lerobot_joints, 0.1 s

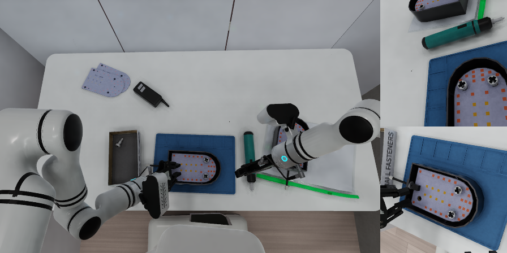R joints 48 62 -145 -97 113 56 18, 231 -123 163, -18 46 -87, 24 -83 -50, 22. L joints -84 -98 47 -119 34 71 72, 243 67 90, 40 -50 -77, -90 -6 -43, 21. Camera 157 -2 852, 28 4 -96, 2 -100 -3
{"right_j1.pos": 48.2, "right_j2.pos": 62.1, "right_j3.pos": -144.8, "right_j4.pos": -97.0, "right_j5.pos": 113.1, "right_j6.pos": 56.0, "right_j7.pos": 17.9, "right_grip.pos": 35, "left_j1.pos": -84.3, "left_j2.pos": -97.9, "left_j3.pos": 47.1, "left_j4.pos": -118.8, "left_j5.pos": 33.8, "left_j6.pos": 70.9, "left_j7.pos": 72.1, "left_grip.pos": 33}

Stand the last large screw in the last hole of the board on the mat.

{"right_j1.pos": 48.2, "right_j2.pos": 62.1, "right_j3.pos": -144.8, "right_j4.pos": -97.0, "right_j5.pos": 113.1, "right_j6.pos": 56.0, "right_j7.pos": 17.9, "right_grip.pos": 36, "left_j1.pos": -91.8, "left_j2.pos": -97.1, "left_j3.pos": 49.4, "left_j4.pos": -120.6, "left_j5.pos": 30.9, "left_j6.pos": 67.1, "left_j7.pos": 75.6, "left_grip.pos": 32}
